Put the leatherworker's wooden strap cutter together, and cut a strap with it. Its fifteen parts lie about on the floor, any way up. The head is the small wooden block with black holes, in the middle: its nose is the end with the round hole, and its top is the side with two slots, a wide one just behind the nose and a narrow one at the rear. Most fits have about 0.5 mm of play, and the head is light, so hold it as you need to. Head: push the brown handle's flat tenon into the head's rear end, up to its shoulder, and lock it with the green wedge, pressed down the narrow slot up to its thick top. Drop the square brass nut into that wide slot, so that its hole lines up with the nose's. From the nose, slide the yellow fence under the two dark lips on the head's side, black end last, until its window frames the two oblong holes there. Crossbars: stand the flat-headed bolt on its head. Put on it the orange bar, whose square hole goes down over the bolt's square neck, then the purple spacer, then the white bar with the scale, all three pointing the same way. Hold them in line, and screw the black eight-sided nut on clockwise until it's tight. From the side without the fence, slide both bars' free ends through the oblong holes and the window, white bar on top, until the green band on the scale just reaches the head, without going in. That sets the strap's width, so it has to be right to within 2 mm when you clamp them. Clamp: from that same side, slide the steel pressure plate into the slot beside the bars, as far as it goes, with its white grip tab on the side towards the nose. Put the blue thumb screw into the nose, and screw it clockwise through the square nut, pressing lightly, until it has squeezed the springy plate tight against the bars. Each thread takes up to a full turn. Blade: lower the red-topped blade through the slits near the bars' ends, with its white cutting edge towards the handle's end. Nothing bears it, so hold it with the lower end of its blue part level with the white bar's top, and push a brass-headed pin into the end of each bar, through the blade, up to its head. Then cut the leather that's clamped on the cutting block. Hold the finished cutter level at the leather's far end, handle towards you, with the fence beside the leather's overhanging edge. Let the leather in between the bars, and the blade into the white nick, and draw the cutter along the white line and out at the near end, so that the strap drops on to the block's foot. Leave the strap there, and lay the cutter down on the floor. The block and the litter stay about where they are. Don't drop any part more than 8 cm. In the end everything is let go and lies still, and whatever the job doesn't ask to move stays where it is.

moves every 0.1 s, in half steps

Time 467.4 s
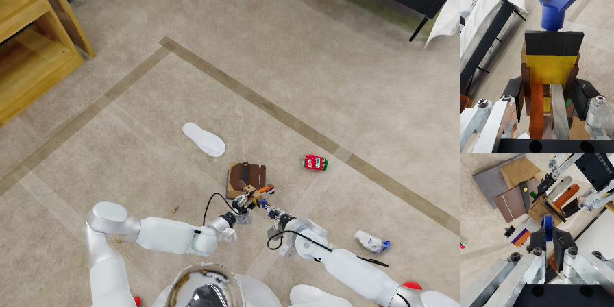C564 R544802340463568564423439519007e638716240 L537816354561532572532574440044e412743303

R496502498463560558493
R496502498464560557493
R496502498464560557493
R497502497464562557493
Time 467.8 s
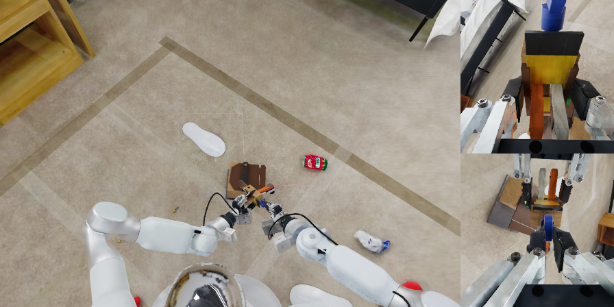C564 R544802340463568563474427564007e638716240 L537816354561532572532574441044e412743303

R496502498464560557493
R496502498463560555493
R496502498478534532493
R496500498495506507493
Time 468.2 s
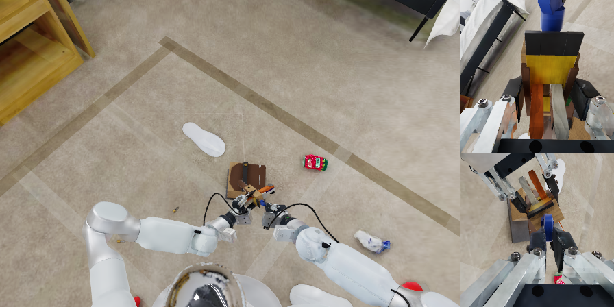C564 R544802340463569562517440578007e638717239 L537815354561532572532574441044e412743303

R496502498
R496502498
R496502498
R496502498
R496502498
R496502498
R496502498
R496502498
R496502498
R496502498
R496502498
R496504498492510512493
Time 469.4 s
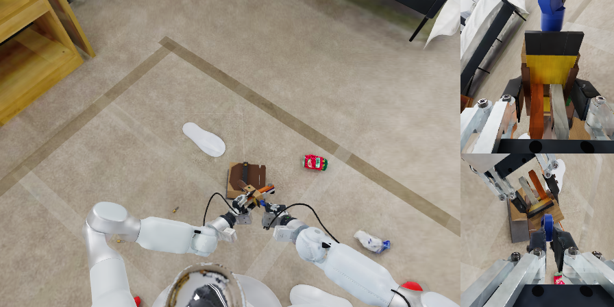C564 R544802340462569561519441578007e638717239 L537816354561532572532574441044e412743303

R496506501487522522493
R496504501476540536493
R496504501469554550493
R497502500466556553493
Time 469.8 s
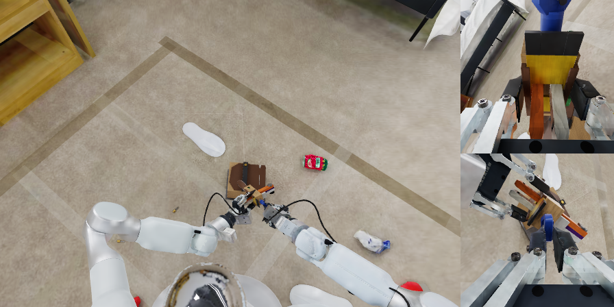C564 R544803339462570561559468574007e638718239 L537816354561532573532574441044e412743303

R497502500466556553493
R498500501467556554493
R498500501467558554493
R498500501466558553493
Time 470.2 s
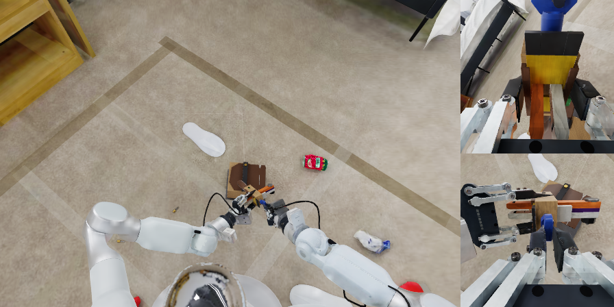C564 R543803339460569560589515543007e638719238 L537816354561532573532574441044e412743303

R498500501466556553493
R500500503466556553493
R500500503467558551493
R500502503467558551493
